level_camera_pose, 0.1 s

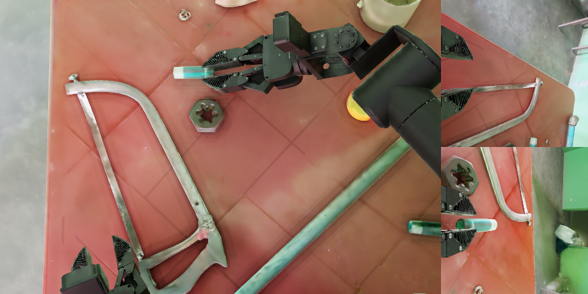R -17 936 373, -89 46 1, 0 -1 100, 20. L -172 857 62, -27 67 69, 93 0 36, 42. Camera 971, 0 97 25, 100 0 0
R496734343411546501500499600020 L457714266473567569593500536042

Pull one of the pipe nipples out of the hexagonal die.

R496739343409540503503501600044 L457714266473567569593500537042
